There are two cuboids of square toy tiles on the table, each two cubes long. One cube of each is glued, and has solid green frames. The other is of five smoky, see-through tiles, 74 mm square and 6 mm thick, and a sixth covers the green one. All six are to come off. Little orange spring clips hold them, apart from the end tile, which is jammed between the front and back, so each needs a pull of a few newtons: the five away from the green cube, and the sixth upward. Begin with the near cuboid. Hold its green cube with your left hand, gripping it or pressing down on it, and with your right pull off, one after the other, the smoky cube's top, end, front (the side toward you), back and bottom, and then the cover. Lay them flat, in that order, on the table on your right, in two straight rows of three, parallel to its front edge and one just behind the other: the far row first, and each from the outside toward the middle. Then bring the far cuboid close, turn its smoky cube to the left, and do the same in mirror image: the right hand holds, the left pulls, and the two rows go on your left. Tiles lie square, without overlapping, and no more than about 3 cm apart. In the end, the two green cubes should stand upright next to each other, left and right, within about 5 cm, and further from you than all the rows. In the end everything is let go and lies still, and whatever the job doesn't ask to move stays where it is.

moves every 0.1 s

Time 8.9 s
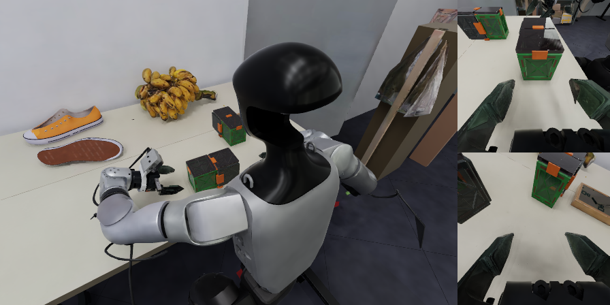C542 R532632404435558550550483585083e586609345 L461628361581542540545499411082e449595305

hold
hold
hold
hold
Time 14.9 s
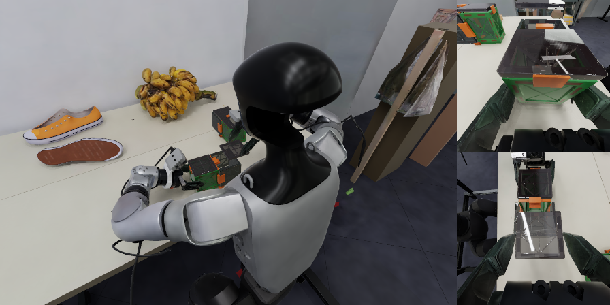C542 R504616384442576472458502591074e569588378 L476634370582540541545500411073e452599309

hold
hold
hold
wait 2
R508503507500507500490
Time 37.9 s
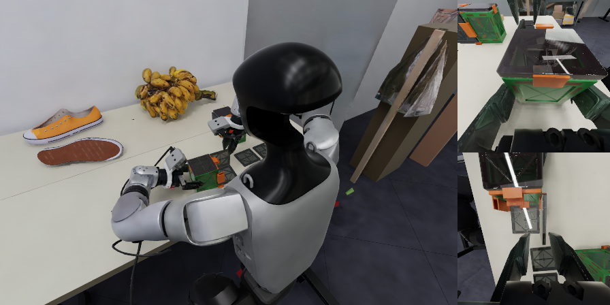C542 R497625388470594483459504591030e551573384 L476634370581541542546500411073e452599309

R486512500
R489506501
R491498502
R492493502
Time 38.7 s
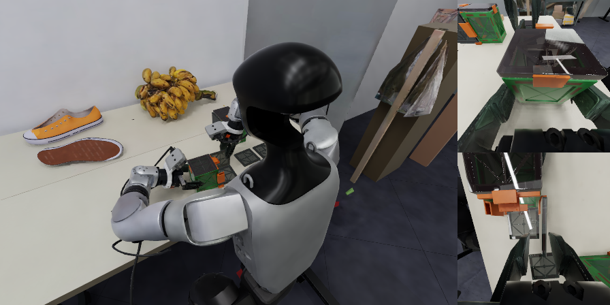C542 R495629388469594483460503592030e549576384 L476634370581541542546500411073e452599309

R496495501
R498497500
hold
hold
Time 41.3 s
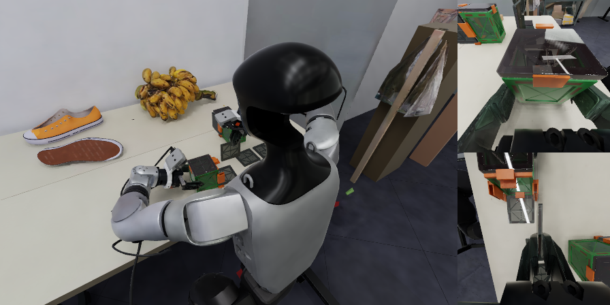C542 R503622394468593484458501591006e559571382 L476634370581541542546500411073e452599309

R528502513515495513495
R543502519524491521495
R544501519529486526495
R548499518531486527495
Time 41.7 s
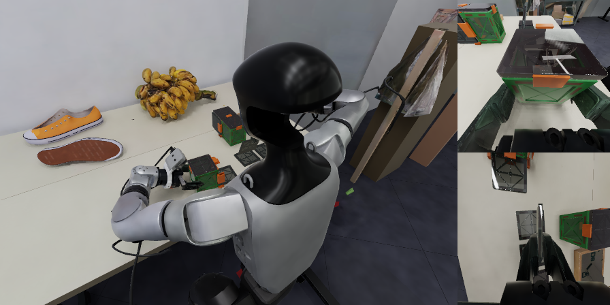C542 R522625403449585508457467584006e578570372 L476634370581541542546500411073e452599309

R548498515531485527495
R554500509527489522495
R563503506523494517495
R569505498518500510495
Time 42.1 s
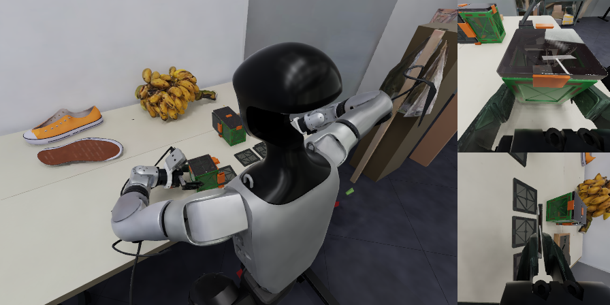C542 R542625408428563527462431561006e585567364 L476634370581541542546500411073e452599309

R574508493514505504495
R573510487510508500495
R573510488508510498495
R554514490505508497495
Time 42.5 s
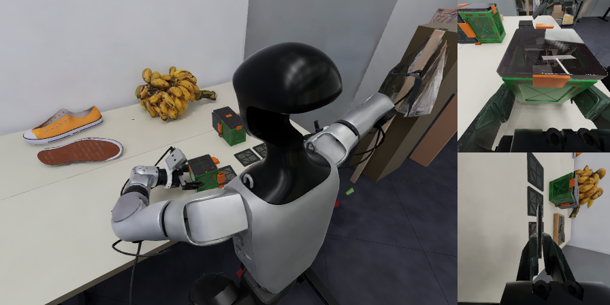C542 R564628406428556541469421553006e586569364 L476634370581541542546500411073e452599309

R537518493503506497495
R521520496501504497495
R516522497500503496495
R513515498500503496495
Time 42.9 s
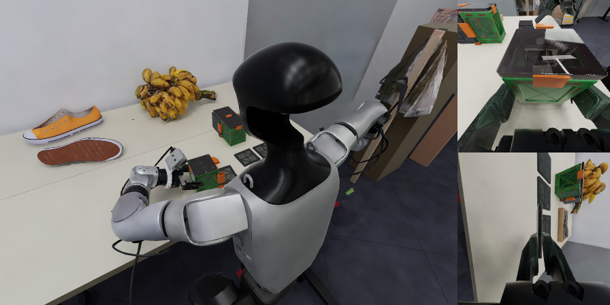C542 R568634405428554544471420552006e586574365 L476634370581541542546500411073e452599309

R513509497499502496495
R513504497499502496495
R512504496498502497495
R513506491498502497525
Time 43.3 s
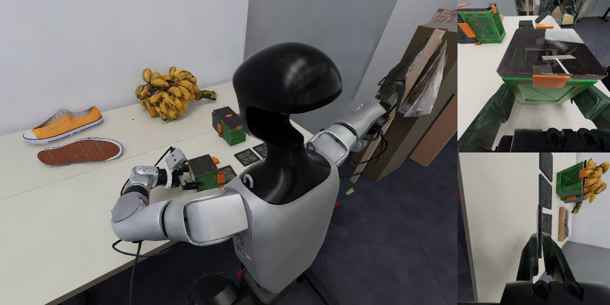C542 R569635405429554544471420552009e586575366 L476634370581541542546500411073e452599309

R516507488498502497525
R514507486499502497518
R512507486
R512508485
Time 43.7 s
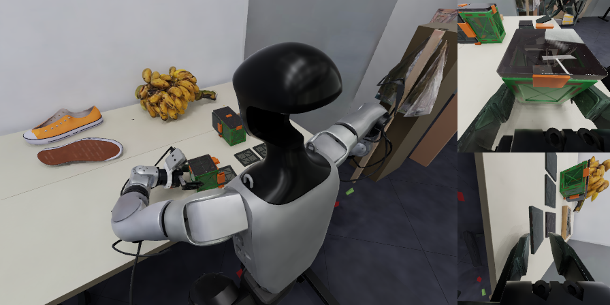C542 R572636402430555545471420552030e587575365 L476634370581541542546500411073e452599309

R514507485
R511506488
R507505492
R506504495
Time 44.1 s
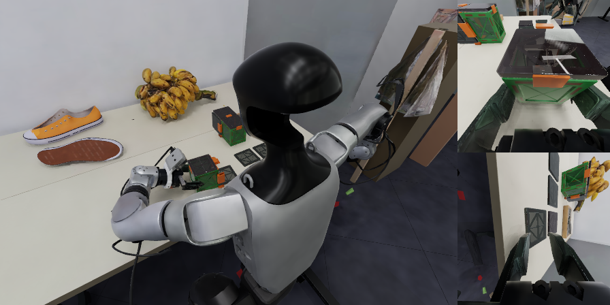C542 R573637400430555546471419552030e587575364 L476634370581541542546500411073e452599309

R506504495
R506503495
R507503495
R505502496
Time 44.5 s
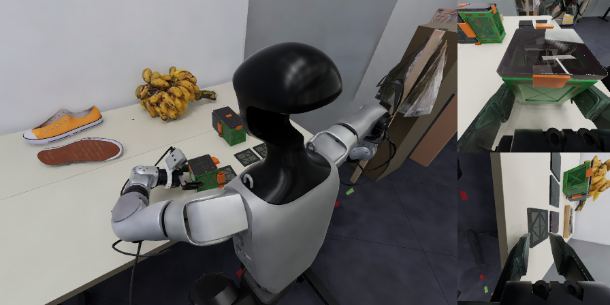C542 R574638399431556546471420553030e587576364 L476634370581541542546500411073e452599309

R504501498
R502500499
R502500500
hold
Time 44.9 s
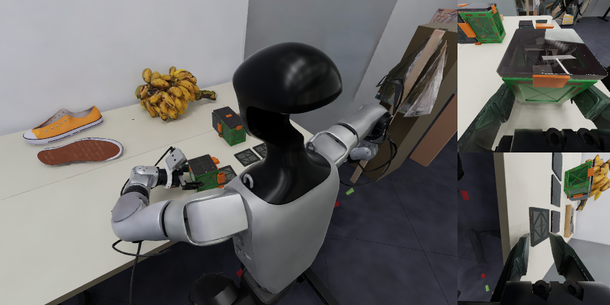C542 R575638398431557546470421553030e587575364 L476634370581541542546500411073e452599309

hold
hold
hold
R499484495499500501540
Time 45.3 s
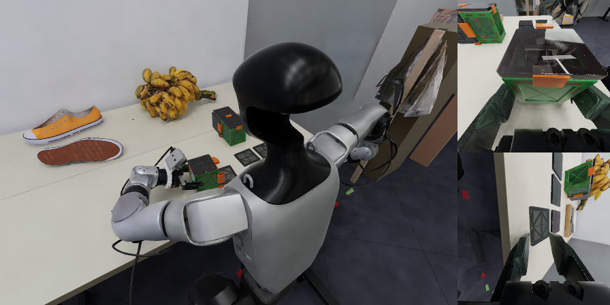C542 R575638398431557546470421553030e587575364 L476634370581541542546500411073e452599309

R498468491497500502540
R469475492488501509537
R440492496479502516518
R421500501474504519507
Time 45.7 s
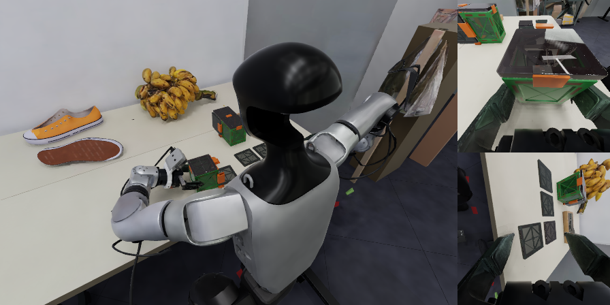C542 R564631396427558537477429566081e587567362 L476634370581541542546500411073e452599309

R419499502473504518500
R417498498471502510500
R418499494470499503500
R419499484468493492500
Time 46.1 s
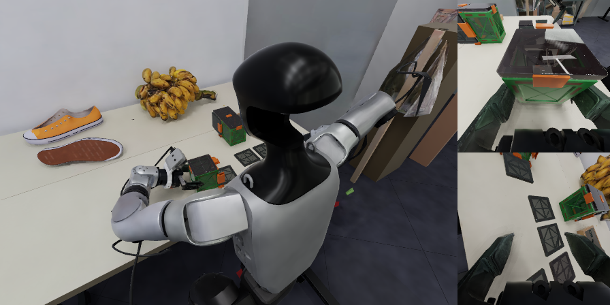C542 R537632395424562517482454587081e585568365 L476634370581541542546500411073e452599309

R422499477466488484500
R425500471468485480500
R431502469470486479500
R446506474481491485500e459533533
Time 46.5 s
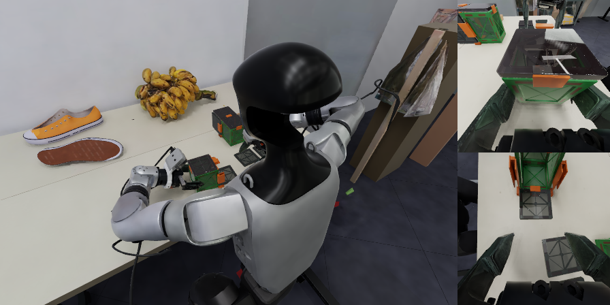C542 R513633386438576482461490592081e577575374 L476634370581541542546500411073e452599309

R457510481490496491500e464530521
R463509490
R462507492
R474501497503500503500
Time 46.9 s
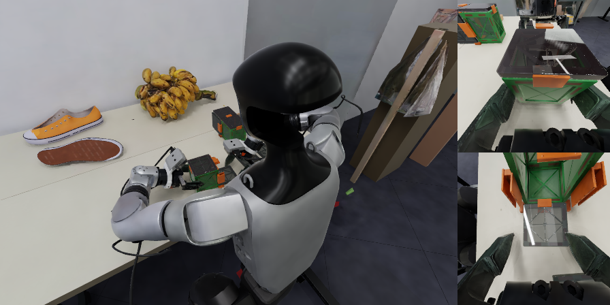C542 R500641378446579471458505591081e565585380 L476634370581541542546500411073e452599309

R484494500503499503500
R492493500
R493493500
R493493500501499503500
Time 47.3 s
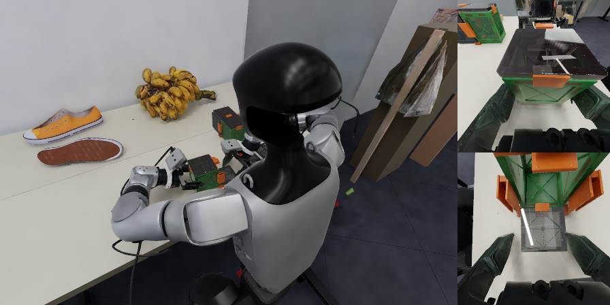C542 R499641378446579472458504591081e564586381 L476634370581541542546500411073e452599309

R493493499501499503500
R493493499
R494494500
R495495499
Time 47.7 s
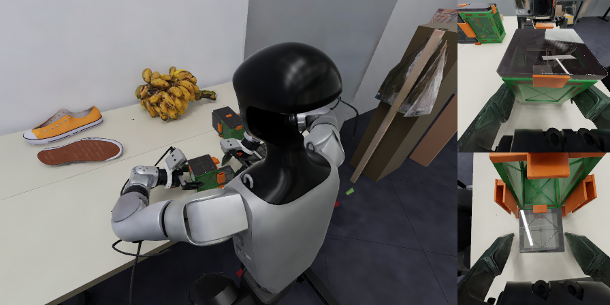C542 R498640379445579473459503591081e564586381 L476634370581541542546500411073e452599309

R497497499
R498498499
R498498499
hold
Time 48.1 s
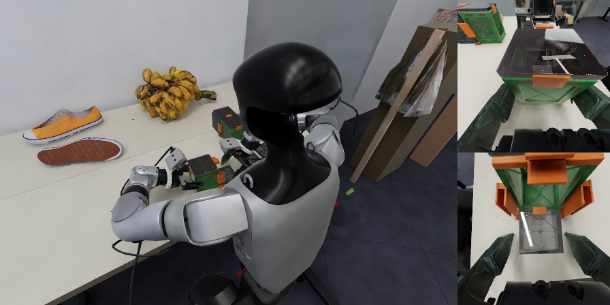C542 R497639379445579473458502591081e564586381 L476634370581541542546500411073e452599309

hold
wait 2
R498503501500499500500
R497507502500498500500
R498510503
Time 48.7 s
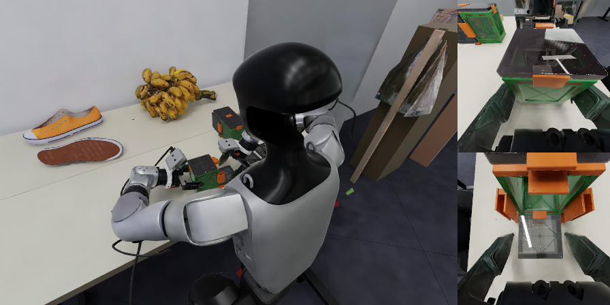C542 R495640379444578472457501590081e563587381 L476634370581541542546500411073e452599309

R502512503
R503509502
R503506501
R503504501500500498481
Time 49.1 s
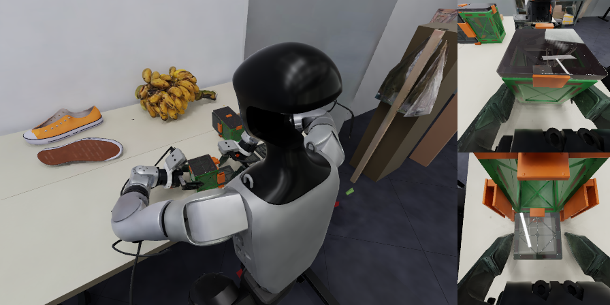C542 R496642379444578472456501590078e562588381 L476634370581541542546500411073e452599309

R503504500500500498481
R503503501500501499489
R503503501500501499489
R503503501500501499489
R508503504
R514502506
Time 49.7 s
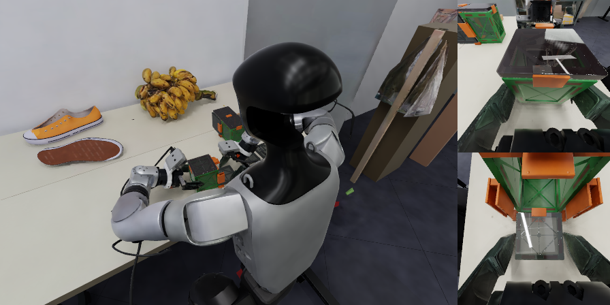C542 R496642379444577471456501590074e563587381 L476634370581541542546500411073e452599309

R519500508
R521499510
R519490509
R516480506
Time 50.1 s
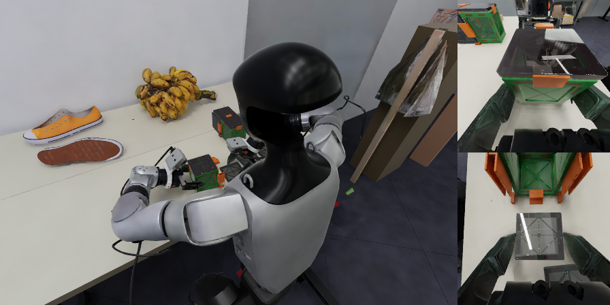C542 R504641384446580474458501591074e567585380 L476634370581541542546500411073e452599309

R509482502
R500488498498498502490
R497494497
R497495499
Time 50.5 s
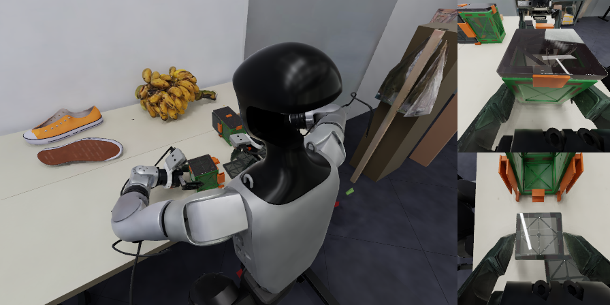C542 R506638384446580472457502590074e569583379 L476634370581541542546500411073e452599309

R497495500
R497495500
R497497500
R498498500
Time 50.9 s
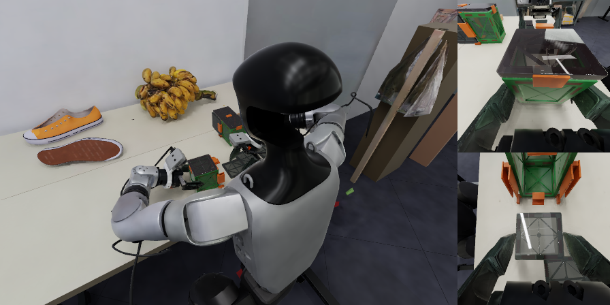C542 R505637383445579471456502590074e569583379 L476634370581541542546500411073e452599309

hold
hold
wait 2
R513500503
R527500506500499500490
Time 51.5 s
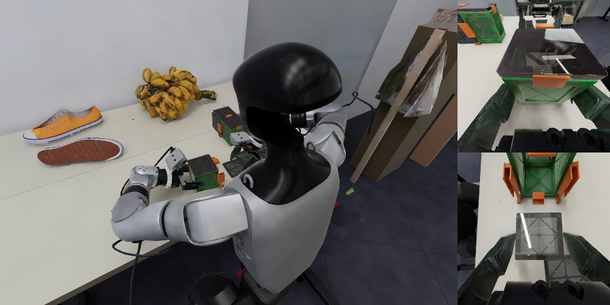C542 R507637384445578471456502590074e571582378 L476634370581541542546500411073e452599309

R546500511501498500490
R557499514501496500490
R564499516501495500490
R565499515501495501490
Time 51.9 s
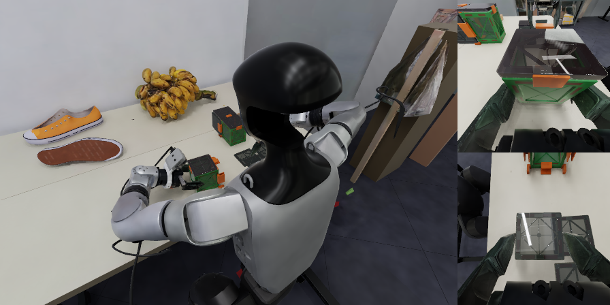C542 R527637389446578469454502589074e579578373 L476634370581541542546500411073e452599309

R565499515501496501490
R563499515501496500490
R545505511
R530511508
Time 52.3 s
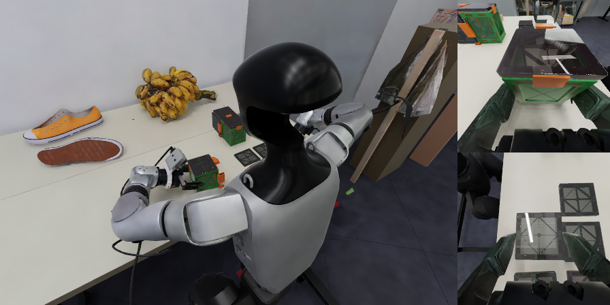C542 R545637394446578468449500586074e582579371 L476634370581541542546500411073e452599309

R515518502
R510520501
R508515499
R509509498499501497490
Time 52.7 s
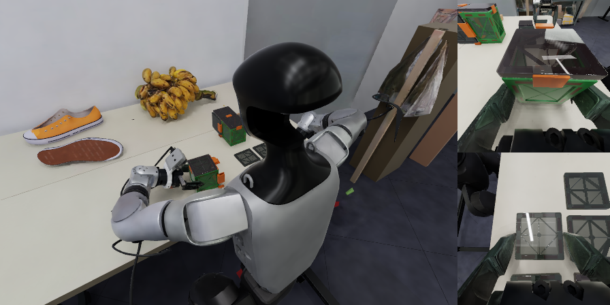C542 R546642394445577467449500586074e580583372 L476634370581541542546500411073e452599309

R509505498499501497514
R508504498499501498509
R507504498499501498506
R507504498498501498500
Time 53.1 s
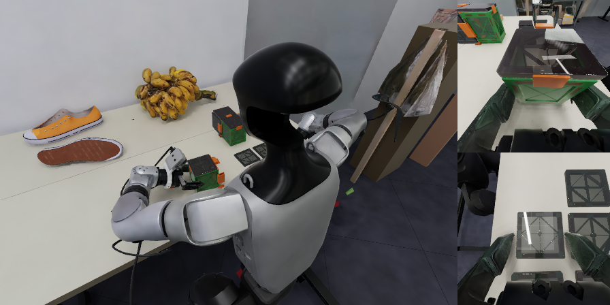C542 R547642394446578468449500586081e581583372 L476634370581541542546500411073e452599309

R505503498
R503502499
R501492499
R501482499
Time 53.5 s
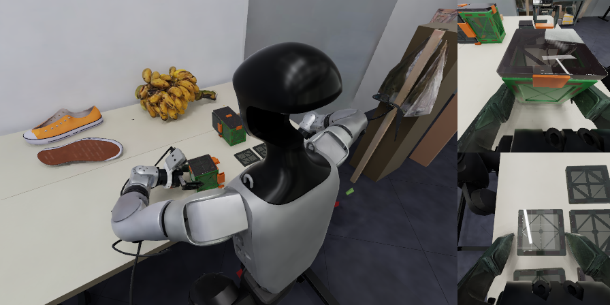C542 R548641394446578468450501587081e581582371 L476634370581541542546500411073e452599309

R500485499
R497492500
R497497501
R498498501
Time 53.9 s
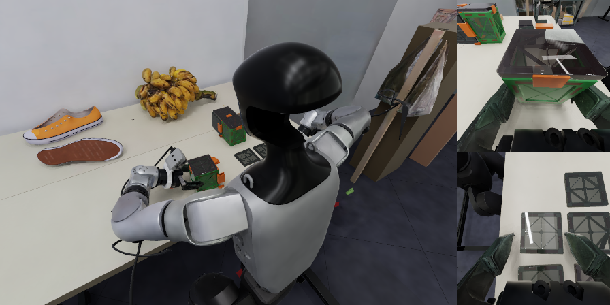C542 R548639394446578467450502586081e582580371 L476634370581541542546500411073e452599309

R498498501
R498498501
R499498501
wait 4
R487494497
R475488493500502500500
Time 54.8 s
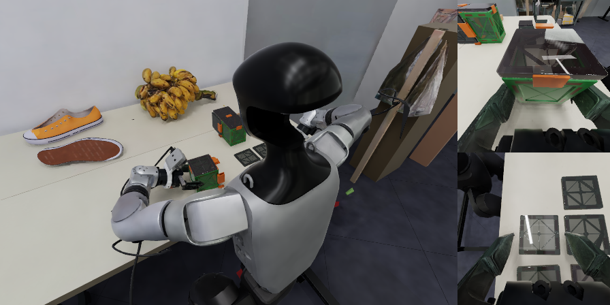C542 R546637394446578468450501587081e582578371 L476634370581541542546500411073e452599309

R456480485
R444476480499502500500
R436473477499502500500
R436473476498503499500
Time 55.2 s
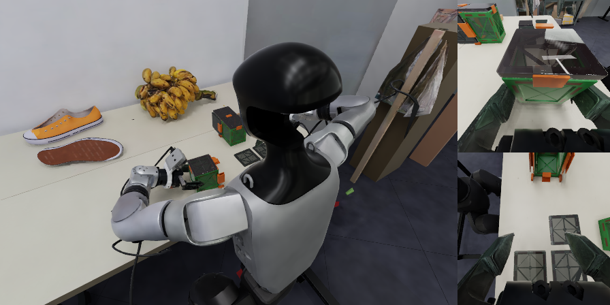C542 R526627389444577470452500588081e580573371 L476634370581541542546500411073e452599309

R435471476498504500500
R435471476498504500500
R436476476498504499500
R437480477499504499500
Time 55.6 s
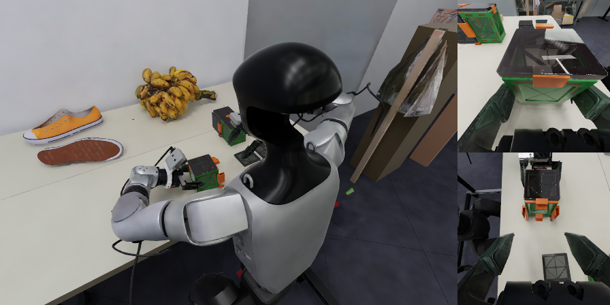C542 R504617381442576470455501589081e572574378 L476634370581541542546500411073e452599309

R443492478500504498500e448516521
R449502481500503498500e448519514
R456507486501503500500
R461508491502503500500
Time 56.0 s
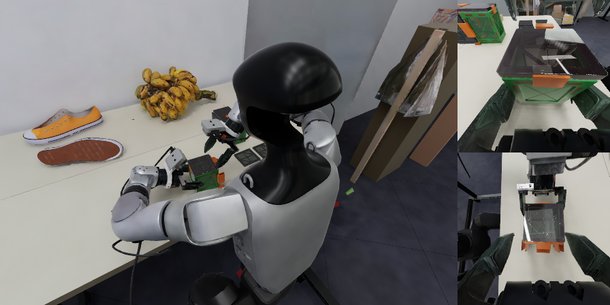C542 R483618371444577468455504589081e552580384 L476634370581541542546500411073e452599309

R475503495502502501500
R488500500
R496498503
R496497500
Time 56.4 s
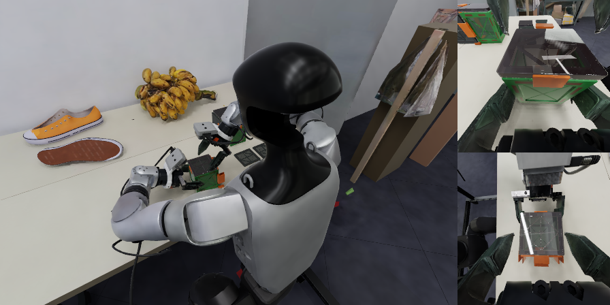C542 R480619370444577470457504590081e548581384 L476634370581541542546500411073e452599309

R496497500
R497498500
R498498500
R498498500
R498499500
